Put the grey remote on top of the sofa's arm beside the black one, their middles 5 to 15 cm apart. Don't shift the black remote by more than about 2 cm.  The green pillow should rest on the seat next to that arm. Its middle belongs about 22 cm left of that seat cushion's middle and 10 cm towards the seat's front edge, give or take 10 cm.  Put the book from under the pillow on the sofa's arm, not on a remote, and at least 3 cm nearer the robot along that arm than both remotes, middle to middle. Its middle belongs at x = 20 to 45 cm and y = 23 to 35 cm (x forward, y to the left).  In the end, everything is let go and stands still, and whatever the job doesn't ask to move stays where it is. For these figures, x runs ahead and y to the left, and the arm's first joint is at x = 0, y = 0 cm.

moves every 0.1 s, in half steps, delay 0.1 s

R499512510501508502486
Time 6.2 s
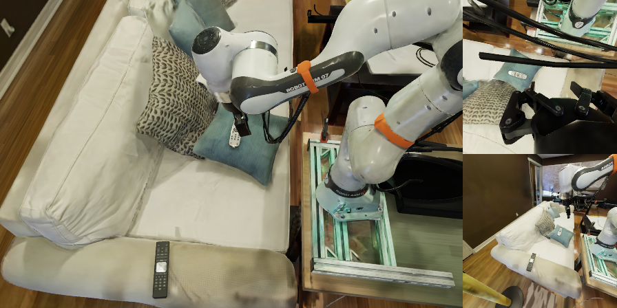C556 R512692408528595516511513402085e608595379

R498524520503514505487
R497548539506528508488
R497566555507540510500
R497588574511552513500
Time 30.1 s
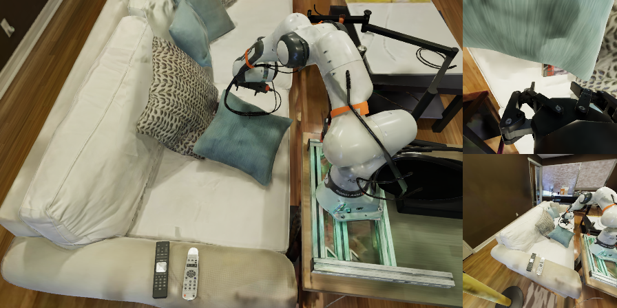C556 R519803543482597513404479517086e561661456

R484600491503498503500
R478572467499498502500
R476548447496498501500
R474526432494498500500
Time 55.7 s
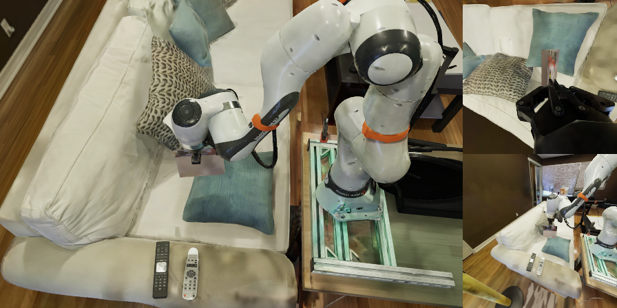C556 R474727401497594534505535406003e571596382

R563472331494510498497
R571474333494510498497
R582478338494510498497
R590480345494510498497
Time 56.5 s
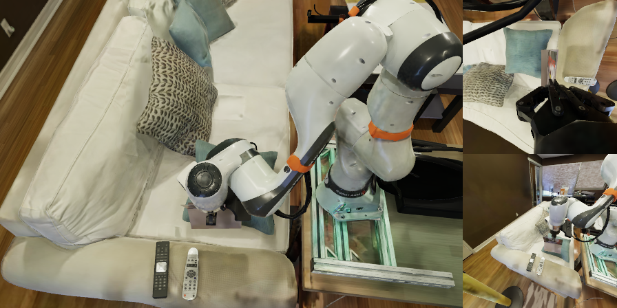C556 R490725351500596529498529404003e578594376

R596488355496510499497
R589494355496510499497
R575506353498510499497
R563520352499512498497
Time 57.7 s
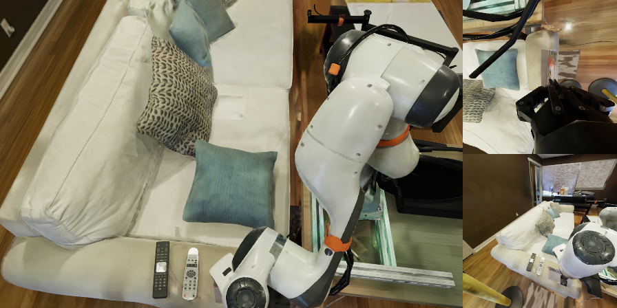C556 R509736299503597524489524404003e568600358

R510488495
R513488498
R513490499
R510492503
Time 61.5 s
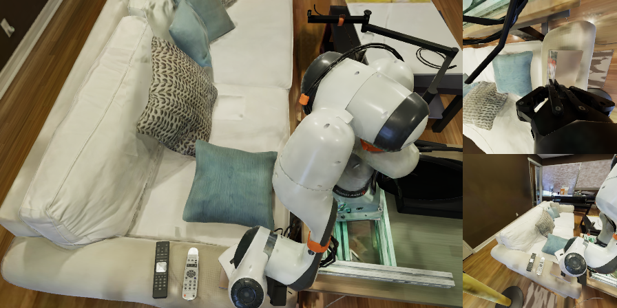C556 R514761323506590543488543411003e557607351

R494510498
R498504499
hold
hold
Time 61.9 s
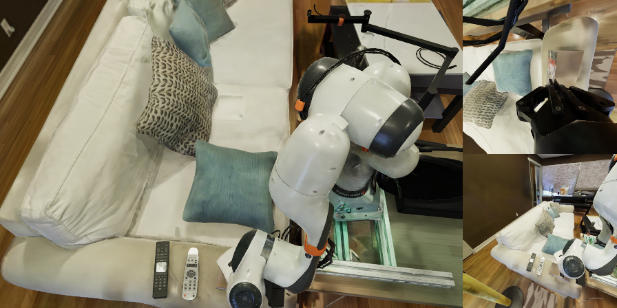C556 R513763323506590544489544411003e555609349

R501496498
R501496498
hold
hold
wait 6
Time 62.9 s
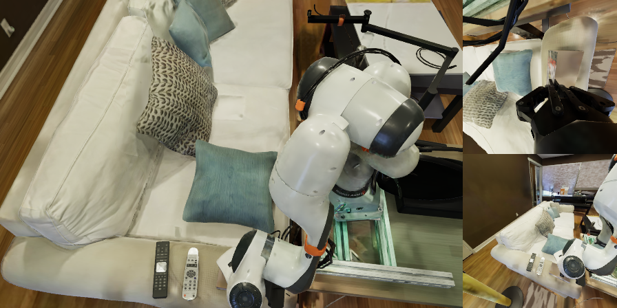C556 R513763323506590544489544411003e556609349

hold
hold
R503500503
R503500503500500500540
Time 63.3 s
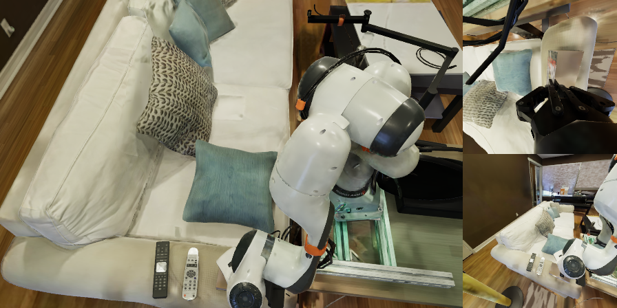C556 R513762323506590543489544411003e556608350

R503500503500500500540
R503500503500500500540
R503502503500500500540
R503502503500500500532
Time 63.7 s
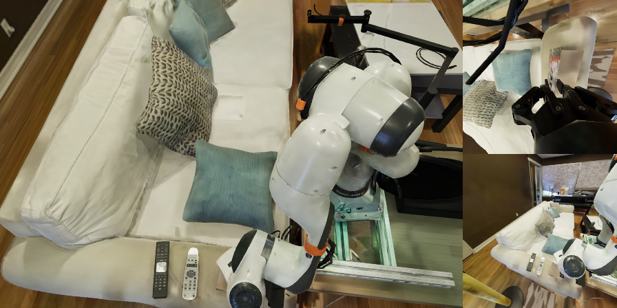C556 R513762323505590543489544411033e556608350

R503502503500500500523
R503502503500500500513
hold
hold
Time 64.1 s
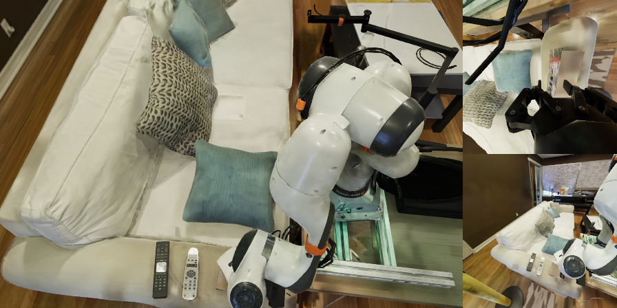C556 R513763323506590543489544411056e556609349

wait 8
R498516491
R497534480
R496550472
R496564462
R492568450494500500500
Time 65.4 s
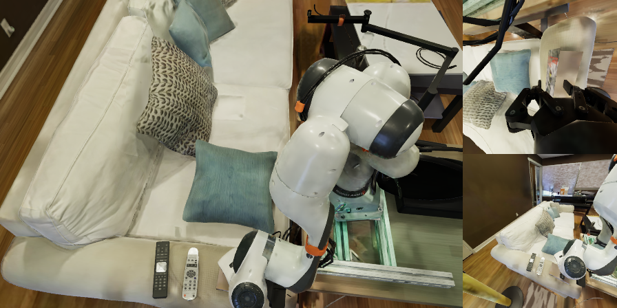C556 R514765321505590542489543410056e554610348

R487570442485500500500
R487570444479500500500
R488568449475502501500
R488566461477502502500
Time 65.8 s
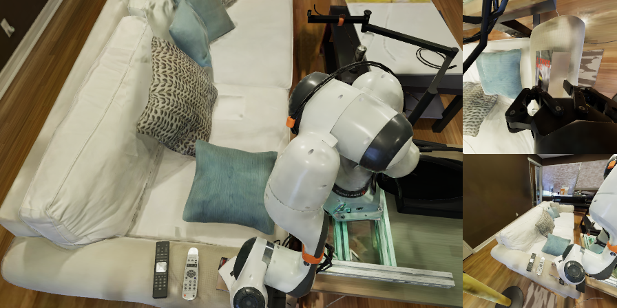C556 R513773313503594533489533406056e551614345

R489564474479502500500
R491558487487502501500
R495550495494502498500
R497544497
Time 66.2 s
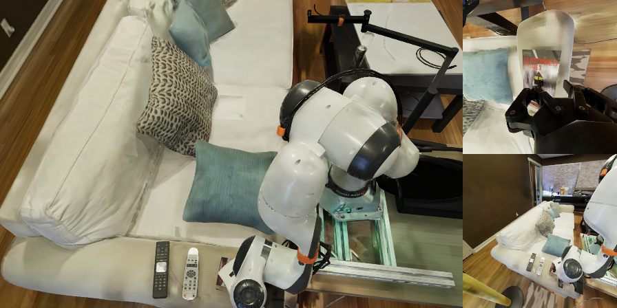C556 R512780310502597524489524404056e547617343

R495540495
R491532493
R489526495
R489522495
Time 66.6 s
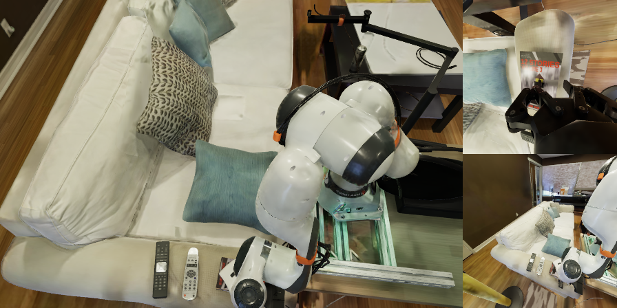C556 R513782310503597524489524404056e546619342

R488520497
R488520497
R488520497
R490518497
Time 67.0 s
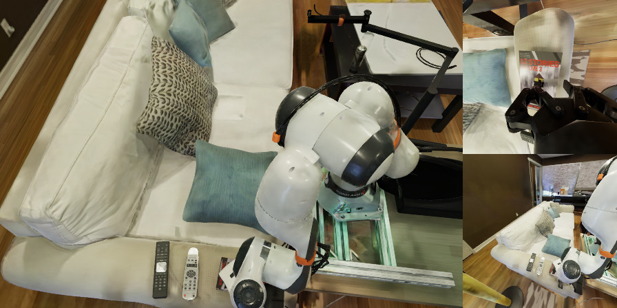C556 R512783310503597524489524404056e546620342

R494514498
R496508499
R499504502
R499504502
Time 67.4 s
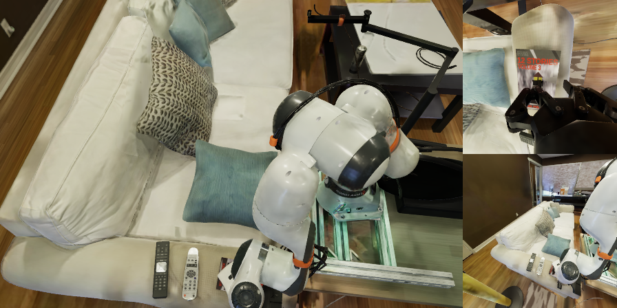C556 R512784309503597524488524404056e545621341

R497490503500500500529
R495478505500500500529
R491454508500500500527
R491430510500500500518
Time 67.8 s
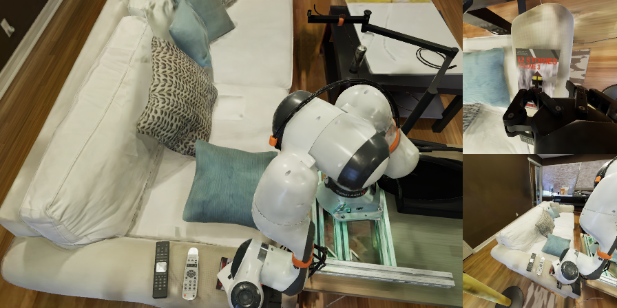C556 R511784309503597524487524404077e545620342

R490396514501498498508
R491368518
R498364520
R508370523
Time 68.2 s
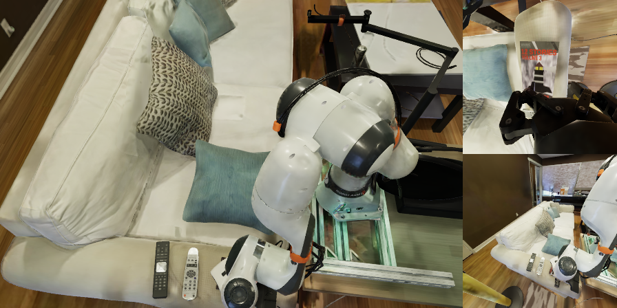C556 R505772309501597524487524404086e548615347

R518392524
R525412522
R528440518
R529460515
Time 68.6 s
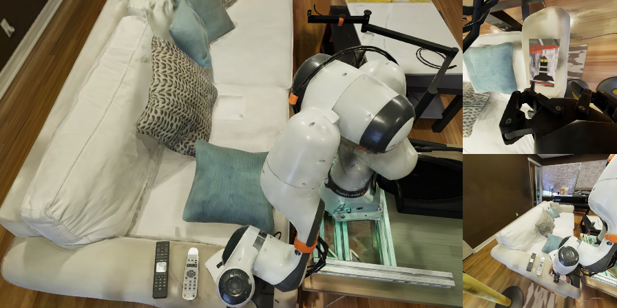C556 R503761311501597524487524404086e553609352

R530472513500500494500
R530478513500500494500
R528480510500500494500
R526478510
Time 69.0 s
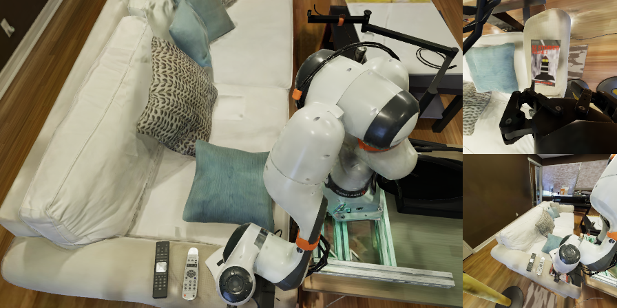C556 R504760312502597524487524404086e555607354

R523478509
R515482506
R507488504
R503496503
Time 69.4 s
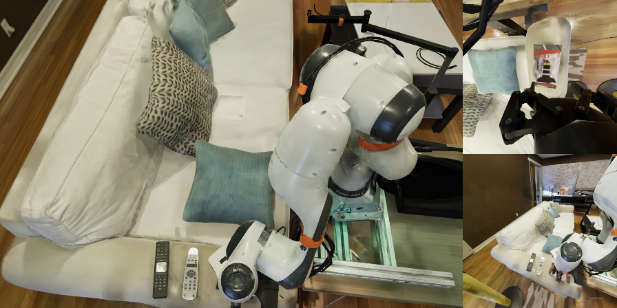C556 R507757312503597524488524404086e557606355

hold
R498506499
R497506497
R497506495
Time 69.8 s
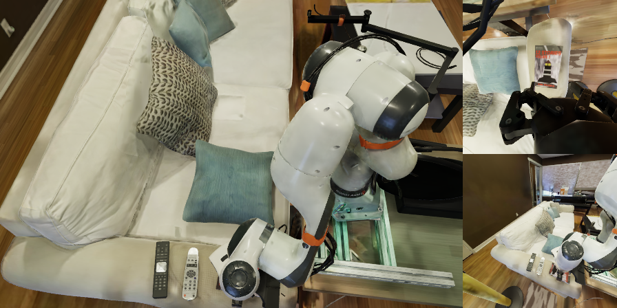C556 R508757313503597524488525404086e558605356

R497506495
R497506495
R497506495
R497506495
R497506495
R495504495
R495504495
R495502496
R497502497
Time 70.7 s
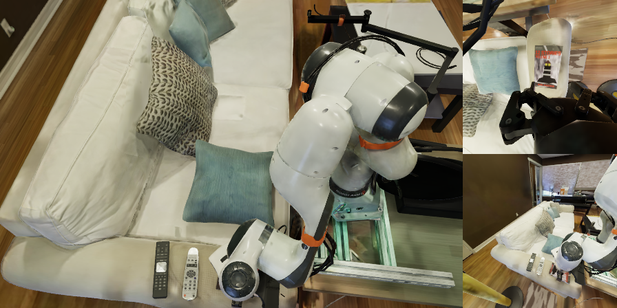C556 R507757313504597524488525404086e557605355

hold
hold
hold
hold
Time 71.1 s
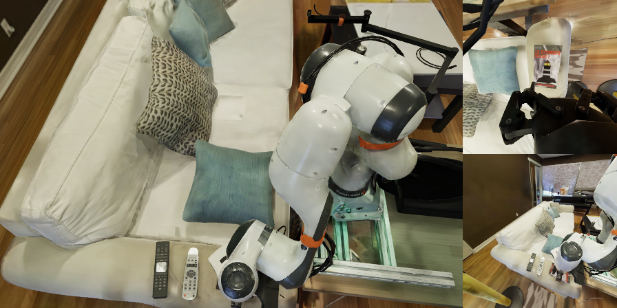C556 R507757312504597524488524404086e557605355

hold
hold
hold
hold
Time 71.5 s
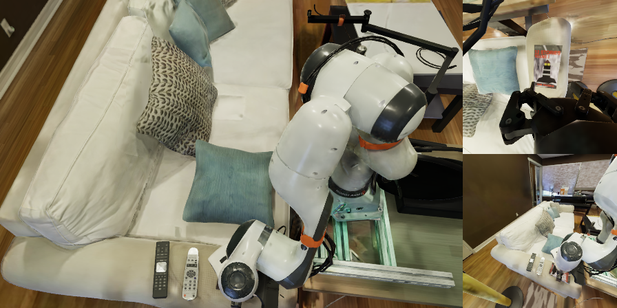C556 R507757312504597524488524404086e557605355

hold
hold
hold
hold
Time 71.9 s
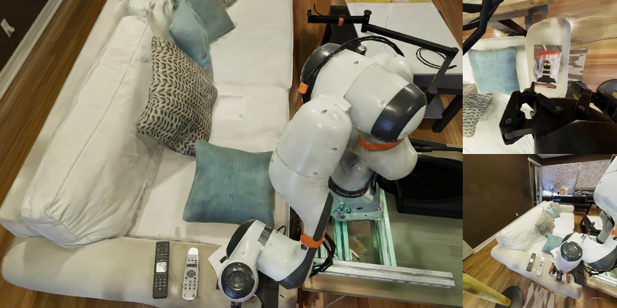C556 R507757312503597524488524404086e557605355

hold
hold
hold
hold
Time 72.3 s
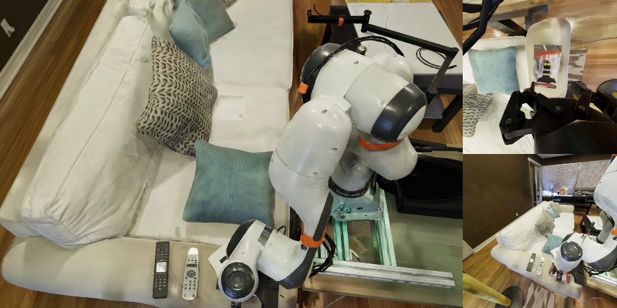C556 R507757312503597524488524404086e557605355

done
